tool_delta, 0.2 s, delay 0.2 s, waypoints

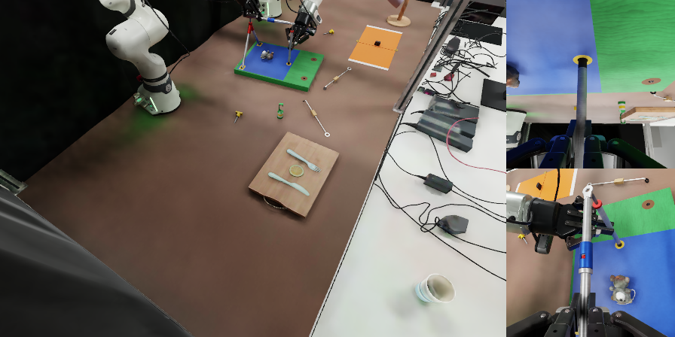R 16 603 1301, 58 80 12, -35 39 -85, 12. L 175 723 1242, -43 51 -75, 87 0 -50, 12. Camera 845, -2 83 56, 100 2 0

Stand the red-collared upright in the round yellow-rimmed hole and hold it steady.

R497503506501500501489 L500500500500500501488
